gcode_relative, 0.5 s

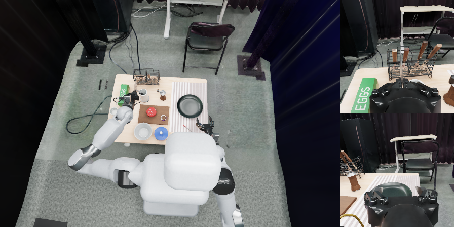R 421 -190 163, 92 21 -32, 19 -98 -8, 83. L 594 307 175, 85 -3 -52, -4 -100 0, 2. Camera -21 28 1351, 35 1 -94, 5 -100 1

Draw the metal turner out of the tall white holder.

T1 G91 G1 X32.3 Y24.3 Z28.1 A9.1 B10.1 C5.1 S61.5
T2 G91 G1 X-0.4 Y-0.2 Z69.8 A0.0 B0.0 C-0.1 S0.0
